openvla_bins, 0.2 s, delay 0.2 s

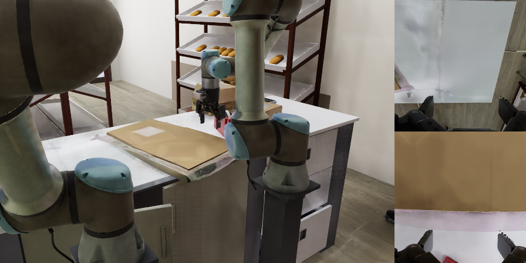R 57 -26 1503, 0 94 34, -73 -23 64, 87. L -471 -189 929, -29 70 65, -82 17 -55, 87. Camera 550, 0 -94 -34

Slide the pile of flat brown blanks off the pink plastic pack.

128 136 131 128 128 128 254 128 128 128 128 128 128 255
